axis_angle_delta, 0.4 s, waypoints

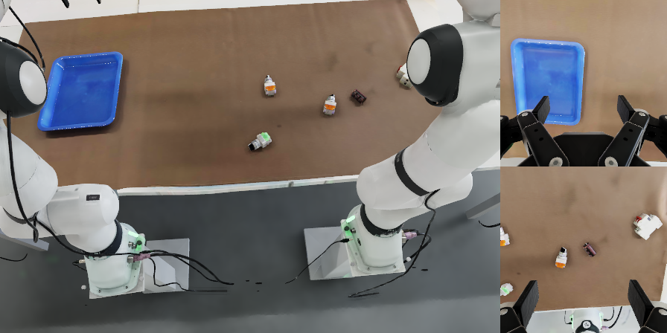R 538 -411 378, -6 -3 -100, -6 -100 3, 88. L 604 408 316, 7 -1 -100, 7 -100 2, 88. Camera -272 -23 967, 43 -1 -90, -7 -100 -2

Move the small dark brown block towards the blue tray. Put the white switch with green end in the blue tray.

right position: -1.2 -0.3 -3.4; rotation: 0.33 -0.39 0.86 4.6; gripper: 6.5
left position: -2.1 -2.6 -1.4; rotation: 0.09 0.03 -1.00 4.0; gripper: 7.4
